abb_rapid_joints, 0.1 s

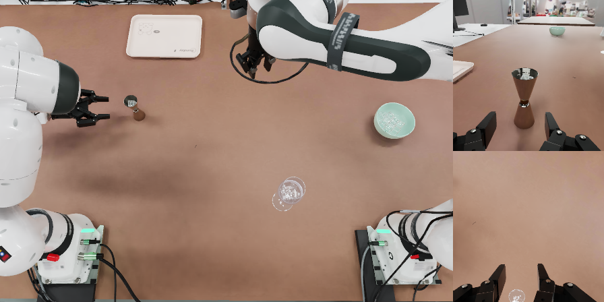R joints 36 9 14 -96 -2 105 21, 396 -65 355, -1 0 -100, 50 -86 0, 43. L joints -44 46 63 -141 -95 73 165, 426 444 98, 18 -92 -35, -98 -19 1, 64. Camera -78 15 1020, 35 1 -94, 0 -100 -1
T_ROB_R: MoveAbsJ [36.1,9.1,13.7,-96.0,-1.6,104.9,20.8], vmax, fine, tool0;
T_ROB_R: g_MoveTo 43.3;
T_ROB_L: MoveAbsJ [-43.6,45.7,62.5,-141.3,-95.2,72.5,164.9], vmax, fine, tool0;
T_ROB_L: g_MoveTo 63.7;

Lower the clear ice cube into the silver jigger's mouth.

T_ROB_R: g_MoveTo 43.6;
T_ROB_L: MoveAbsJ [-43.7,45.5,62.7,-141.4,-95.2,72.4,165.4], vmax, fine, tool0;
T_ROB_L: g_MoveTo 64.2;
